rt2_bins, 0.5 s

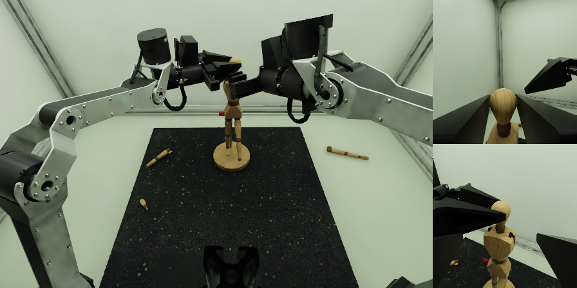R 423 -43 346, 82 46 -34, 49 -87 0, 87. L 469 -14 353, 38 -93 0, -93 -38 -1, 30. Camera -44 9 591, 70 4 -71, 3 -100 -3

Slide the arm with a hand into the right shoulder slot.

0 138 94 98 91 143 136 85 130 128 125 128 129 128 113
